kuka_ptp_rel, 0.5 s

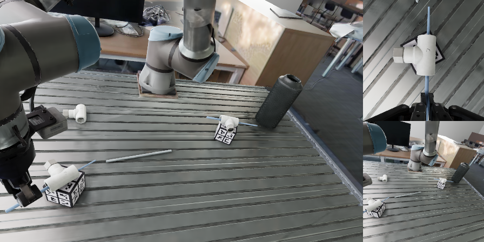R joints 45 -65 98 -123 -91 8, 522 -333 87, 0 1 -100, 80 60 0, 5. Camera 774 -192 519, -70 32 -64, 22 95 23

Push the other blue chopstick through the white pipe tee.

PTP_REL {A1 0.17, A2 -1.20, A3 1.88, A4 -0.68, A5 0.00, A6 0.17}
GRIP(0.4)
